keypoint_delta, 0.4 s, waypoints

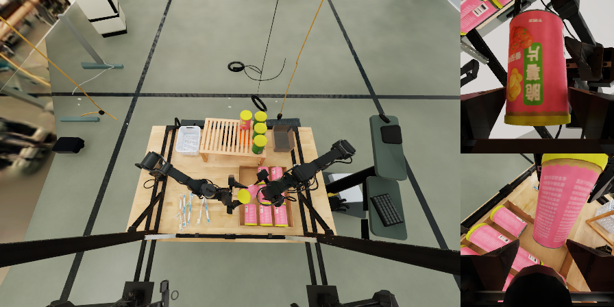R 146 822 150, -60 79 -9, -50 -28 82, 80. L 66 790 126, 100 6 -3, 6 -52 85, 69. Camera 1014, -1 91 41, 100 1 0

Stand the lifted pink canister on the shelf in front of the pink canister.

R504494501505501497502504496 L495482496488524529508493537
